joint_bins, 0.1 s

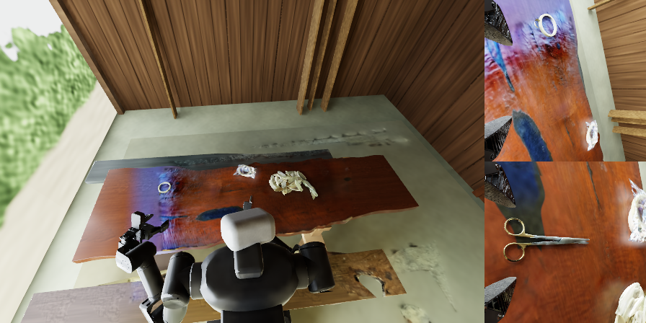R joints -13 -10 45 -94 -59 23 -70, 454 -45 25, 62 -16 -77, -26 -97 -1, 92. L joints 12 15 45 -132 -18 54 -80, 379 449 252, 76 -29 -58, -38 -92 -3, 92. Camera -124 19 1306, 63 -4 -78, -8 -100 -2

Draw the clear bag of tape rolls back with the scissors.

127 128 130 129 128 126 128 255 128 128 128 128 128 128 128 255
